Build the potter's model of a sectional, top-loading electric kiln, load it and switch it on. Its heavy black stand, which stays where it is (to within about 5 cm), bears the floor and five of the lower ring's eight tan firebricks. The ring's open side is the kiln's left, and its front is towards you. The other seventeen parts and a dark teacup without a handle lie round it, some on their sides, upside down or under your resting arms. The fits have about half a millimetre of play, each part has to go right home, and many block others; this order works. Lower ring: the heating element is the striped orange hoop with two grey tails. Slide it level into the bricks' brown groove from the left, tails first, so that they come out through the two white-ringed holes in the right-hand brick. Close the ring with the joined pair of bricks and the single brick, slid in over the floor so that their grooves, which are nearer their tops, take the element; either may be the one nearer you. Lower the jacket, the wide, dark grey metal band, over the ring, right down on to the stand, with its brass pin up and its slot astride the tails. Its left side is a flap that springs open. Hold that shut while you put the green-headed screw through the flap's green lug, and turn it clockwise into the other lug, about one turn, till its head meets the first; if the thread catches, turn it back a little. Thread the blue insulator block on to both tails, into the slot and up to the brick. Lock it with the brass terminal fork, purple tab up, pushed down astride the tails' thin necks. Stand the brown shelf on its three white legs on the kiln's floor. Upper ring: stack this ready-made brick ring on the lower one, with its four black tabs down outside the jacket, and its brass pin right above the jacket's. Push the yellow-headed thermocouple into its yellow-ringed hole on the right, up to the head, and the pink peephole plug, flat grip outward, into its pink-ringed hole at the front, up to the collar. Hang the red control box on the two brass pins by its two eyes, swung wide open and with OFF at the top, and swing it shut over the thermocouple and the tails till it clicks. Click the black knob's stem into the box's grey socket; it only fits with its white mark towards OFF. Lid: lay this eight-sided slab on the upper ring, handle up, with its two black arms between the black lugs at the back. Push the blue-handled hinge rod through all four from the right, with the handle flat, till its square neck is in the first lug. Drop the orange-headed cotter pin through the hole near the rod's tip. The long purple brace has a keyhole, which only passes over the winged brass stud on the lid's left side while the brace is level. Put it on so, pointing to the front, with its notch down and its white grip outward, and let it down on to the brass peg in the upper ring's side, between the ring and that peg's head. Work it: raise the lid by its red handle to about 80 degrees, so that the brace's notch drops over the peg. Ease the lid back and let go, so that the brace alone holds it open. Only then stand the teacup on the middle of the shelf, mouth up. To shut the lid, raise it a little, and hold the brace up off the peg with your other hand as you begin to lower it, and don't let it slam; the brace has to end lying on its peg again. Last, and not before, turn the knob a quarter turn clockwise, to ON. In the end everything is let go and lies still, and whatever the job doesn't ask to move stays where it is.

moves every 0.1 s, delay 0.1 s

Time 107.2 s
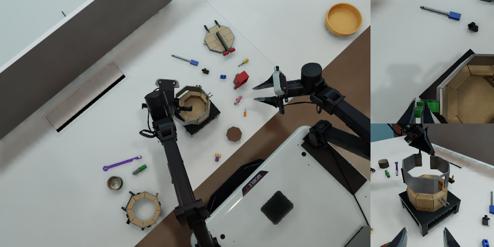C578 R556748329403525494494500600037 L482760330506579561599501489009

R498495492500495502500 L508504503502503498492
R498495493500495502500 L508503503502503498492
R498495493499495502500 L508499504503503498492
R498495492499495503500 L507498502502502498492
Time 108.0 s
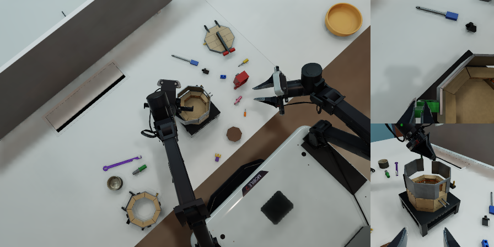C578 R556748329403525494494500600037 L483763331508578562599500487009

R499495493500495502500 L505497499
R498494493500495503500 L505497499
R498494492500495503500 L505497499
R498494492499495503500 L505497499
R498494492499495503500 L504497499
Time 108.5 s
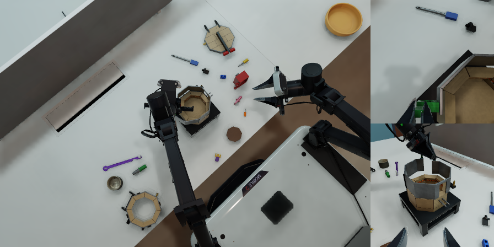C578 R556748329403525494494500600037 L483763331508578562599500487009

R498494492500495503500 L503497500
R498494492500495503500 L502497500
R498495492500495502500 L501497501
R498495492499495502500 L501496501
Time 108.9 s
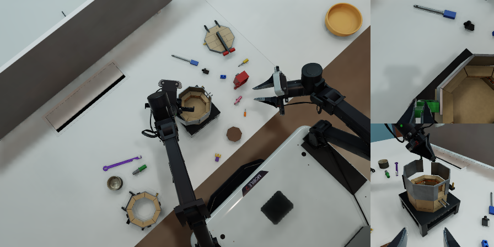C578 R556748329403525494494500600037 L484764331508578561599500487009

R498495493499495502500 L501496501
R498495493499495502500 L501496501
R498494492500495503500 L501496501
R498494492500495503500 L501496501
R498494492500495503500 L501496501
R498494492500495502500 L501496501
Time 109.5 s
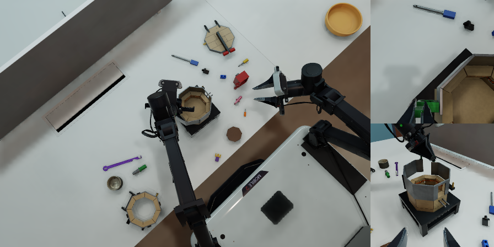C578 R556748329403525494494500600037 L484763331509578561599500486009

R498494492500495502500 L501497501
R498495493499495502500 L500497500
R498494493499495503500 L500498500
R498494492500495503500 L500498500
R498493492500495503500
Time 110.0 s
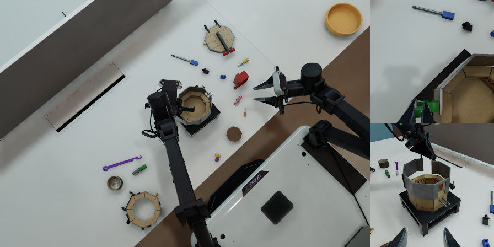C578 R556748329403525494494500600037 L484763331509578562599499486009

R498494492500495503500
R498495492500495503500
R498494492500495503500
R498494493500495502500
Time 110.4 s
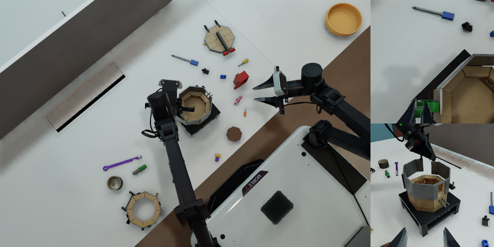C578 R556748329403525494494500600037 L484763331509578562599499486009

R498495493500495502500
R498495492499495502500
R498494492499495503500
R498494492499495503500
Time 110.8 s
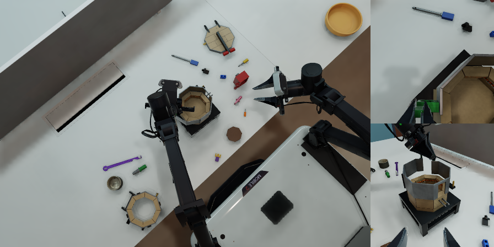C578 R556748329403525494494500600037 L484763331509578562599499486009

R498494492500495503500 L498500501499500499492
R498495492500495502500 L497500502498500498492
R498495492500495502500 L497502502498500497492
R498495493499495502500 L496507500496499496492
R498495493499495502500 L497512499496499497492
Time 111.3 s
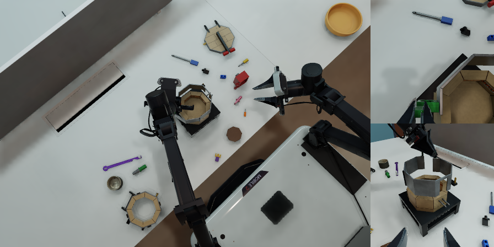C578 R556748329403525494494500600037 L484761332511577562599498486009

R498495492499495503500 L499513499497500498492
R498494492500495503500 L500511500
R498493492500495503500 L503508499
R498494492500495503500 L505507498
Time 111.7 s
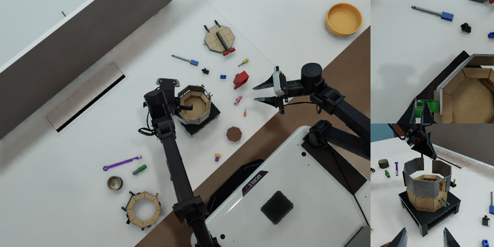C578 R556748329403525494494500600037 L484763332512579561599496486009

R498494492500495503500 L504505498
R498494492500495502500 L502500499501499502492
R499495492499495502500 L502500499501499503492
R499495493499495502500 L502501499501500504492
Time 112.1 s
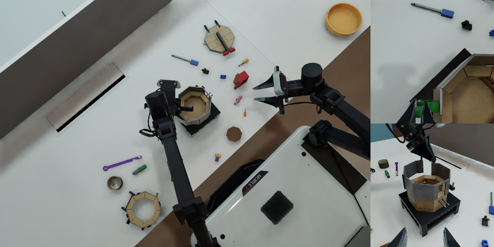C578 R556748329403525494494500600037 L484764331511579561599496487009

R498494492500495503500 L502502499501500504492
R498494492500495503500 L501502500
R498494492500495503500 L500502500
R498495492500495502500 L500503500
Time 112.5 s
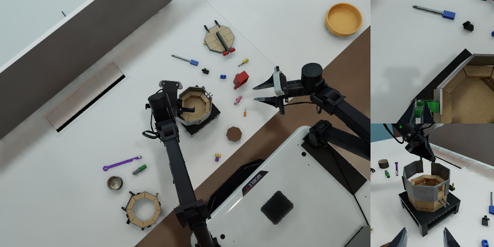C578 R556748329403525494494500600037 L484764331509578562599500487009

R498495492500495502500 L500503500
R498495493499495502500 L500502500
R498494493499495503500 L500503500
R498494492500495503500 L500503500
R498494492500495503500 L500502500
R498494492500495503500 L500502500
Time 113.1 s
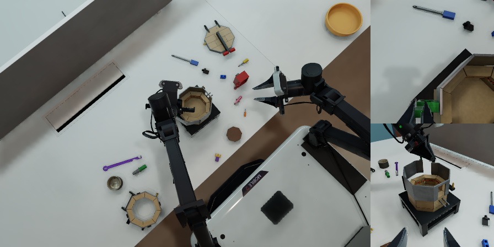C578 R556748329403525494494500600037 L484764331509578562599500487009

R498494492500495502500 L500503500
R498495492500495502500 L500503500
R498495493499495502500 L500502500
R498494493499495503500 L500502500
R498494492500495503500 L500503500
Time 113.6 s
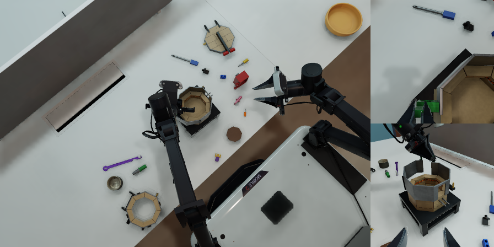C578 R556748329403525494494500600037 L484764331509578562599500487009

R498494492500495503500 L500503500
R498494492500495503500 L500502500
R498495492500495502500 L500502500
R498495492500495502500 L500503500
R498495493499495502500 L500503500
R498495493499495503500 L500502500
R498494492499495503500 L500503500
